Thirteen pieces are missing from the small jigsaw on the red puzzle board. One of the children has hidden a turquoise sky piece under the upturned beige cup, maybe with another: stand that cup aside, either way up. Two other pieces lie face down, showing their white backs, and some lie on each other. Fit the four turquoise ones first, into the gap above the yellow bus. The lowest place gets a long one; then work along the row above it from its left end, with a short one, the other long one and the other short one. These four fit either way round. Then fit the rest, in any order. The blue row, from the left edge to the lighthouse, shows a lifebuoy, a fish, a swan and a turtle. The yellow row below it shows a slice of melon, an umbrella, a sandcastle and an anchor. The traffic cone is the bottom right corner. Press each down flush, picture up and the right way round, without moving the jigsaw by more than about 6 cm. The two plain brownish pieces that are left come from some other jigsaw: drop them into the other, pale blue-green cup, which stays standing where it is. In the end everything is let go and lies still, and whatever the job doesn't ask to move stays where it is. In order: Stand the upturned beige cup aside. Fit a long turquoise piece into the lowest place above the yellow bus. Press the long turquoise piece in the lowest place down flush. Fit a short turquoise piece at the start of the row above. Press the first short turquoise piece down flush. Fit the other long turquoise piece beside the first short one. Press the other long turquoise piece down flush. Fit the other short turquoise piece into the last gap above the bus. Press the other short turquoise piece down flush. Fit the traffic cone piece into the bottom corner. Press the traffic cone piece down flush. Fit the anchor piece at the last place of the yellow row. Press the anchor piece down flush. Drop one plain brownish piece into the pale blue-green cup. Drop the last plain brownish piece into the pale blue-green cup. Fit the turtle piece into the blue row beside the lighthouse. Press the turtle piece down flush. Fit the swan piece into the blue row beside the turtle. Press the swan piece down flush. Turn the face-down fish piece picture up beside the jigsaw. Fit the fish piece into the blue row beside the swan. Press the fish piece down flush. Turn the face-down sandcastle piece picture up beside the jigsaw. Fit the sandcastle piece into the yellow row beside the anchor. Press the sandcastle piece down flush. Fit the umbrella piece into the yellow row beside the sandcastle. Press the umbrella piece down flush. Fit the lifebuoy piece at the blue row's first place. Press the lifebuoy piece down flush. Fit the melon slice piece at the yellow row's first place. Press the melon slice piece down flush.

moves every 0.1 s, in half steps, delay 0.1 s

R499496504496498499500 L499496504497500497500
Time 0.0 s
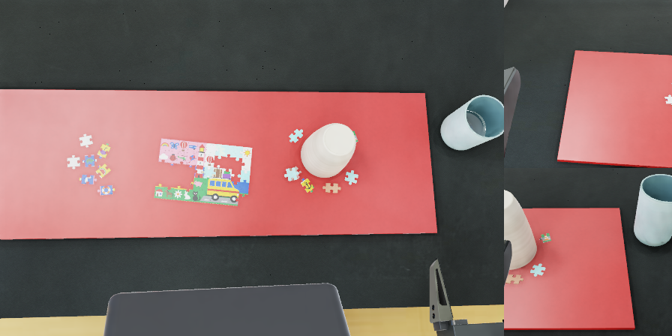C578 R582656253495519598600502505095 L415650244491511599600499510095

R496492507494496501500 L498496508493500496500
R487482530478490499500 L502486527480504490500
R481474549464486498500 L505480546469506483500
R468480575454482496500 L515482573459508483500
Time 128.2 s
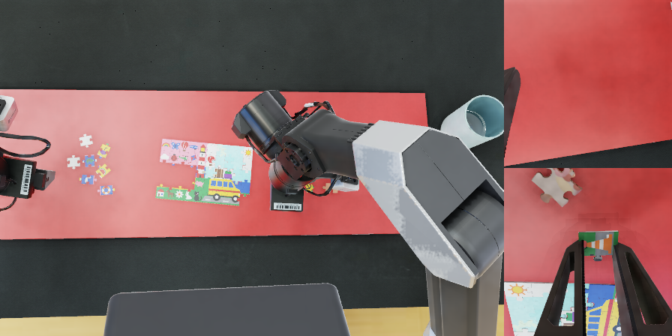C578 R526705282499600500496500400019 L429694286505596527599499484095

R452512473500508498500
R472514488
R482516500
R481518502
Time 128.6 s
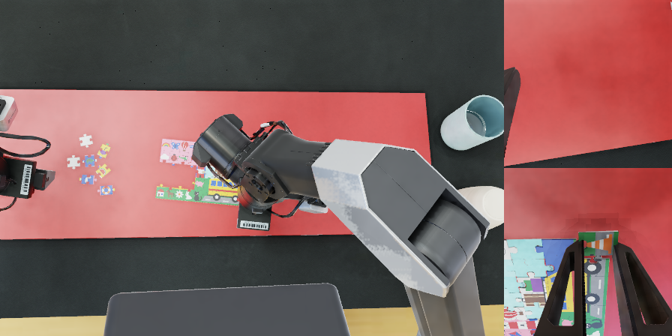C578 R517706277499600500491500400019 L429694286505596527599499484095

R485514501
R492510498
R496506499
R498506500
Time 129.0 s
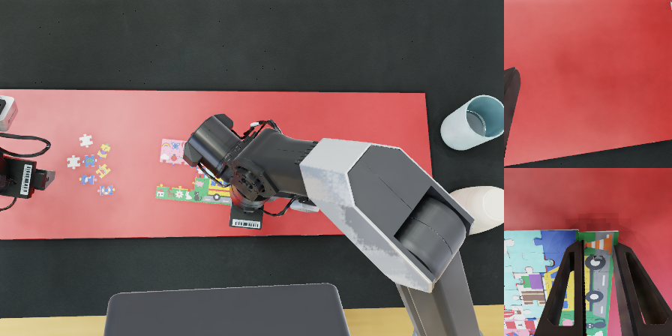C578 R514708278500600500491500400019 L429694286505596527599499484095

R500506498
R502506498
R502506498
R500504498
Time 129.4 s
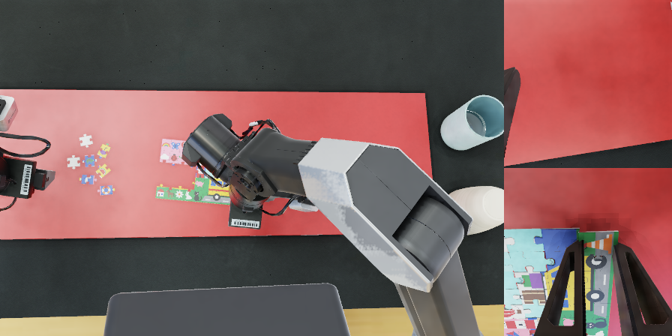C578 R514708278500600500491500400019 L429694286505596527599499484095

hold
hold
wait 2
R496502501
R491506502
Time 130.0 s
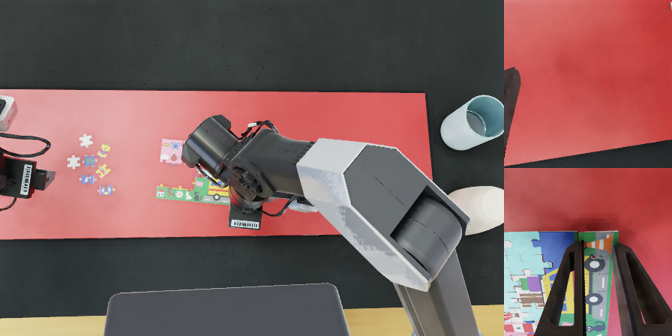C578 R514708278500600500491500400019 L429694286505596527599499484095

R494504501
hold
hold
hold
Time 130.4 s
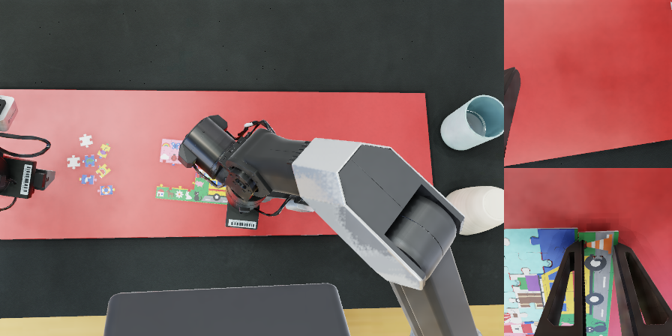C578 R513709278501600500491500400019 L429694286505596527599499484095

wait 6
R500500500500500500514
hold
hold
R500500500500500500492
